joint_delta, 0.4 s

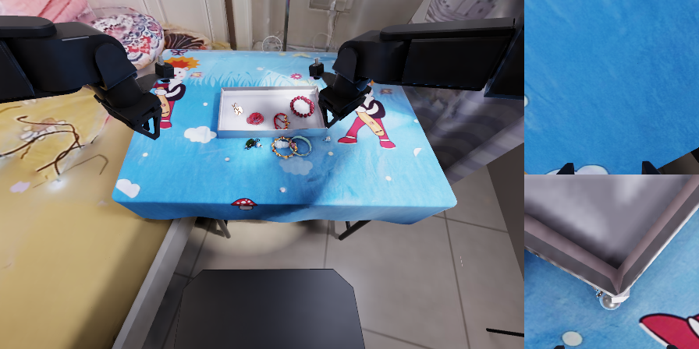R joints -82 32 104 -84 -90 -17 71, 604 -160 73, 0 -1 -100, 60 -80 0, 40. L joints 87 -54 -104 106 88 18 -73, 523 262 123, 1 0 -100, -57 -82 0, 29. Torso joints 160. Base. Camera 217 26 469, 50 -1 -87, -1 -100 0

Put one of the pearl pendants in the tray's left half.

R500500507500490499489501 L500500500500500500500502
